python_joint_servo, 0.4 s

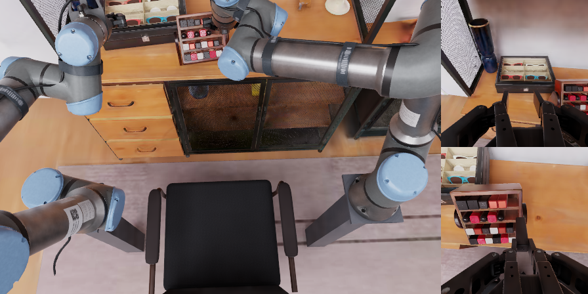R joints -28 -106 -95 -56 67 54, 507 -23 227, 44 2 -90, 7 -100 2, 20. L joints -106 -65 -131 -23 108 -14, 425 302 374, 81 10 -58, 12 -99 0, 40. Camera -280 -5 1078, 40 1 -91, -3 -100 -2
right.servo_j([-0.490, -1.842, -1.652, -0.972, 1.178, 0.937])
right.gripper.move(0.020)
left.servo_j([-1.843, -1.126, -2.278, -0.394, 1.891, -0.249])
left.gripper.move(0.040)

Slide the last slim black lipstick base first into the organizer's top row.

right.servo_j([-0.561, -1.909, -1.486, -1.082, 1.294, 0.849])
right.gripper.move(0.000)
